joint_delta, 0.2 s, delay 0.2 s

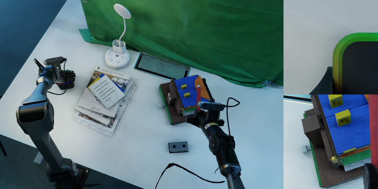R joints 20 88 -61 14 22 -5, 398 -130 183, 64 32 -70, 30 -94 -16, 16. L joints 29 113 -77 -2 34 3, 397 539 46, 34 20 -92, 51 -86 -1, 76. Camera 31 -19 1020, 39 15 -91, 35 -94 0

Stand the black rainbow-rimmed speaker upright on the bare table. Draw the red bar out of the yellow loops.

R528500530580336598484 L500511498495469504459
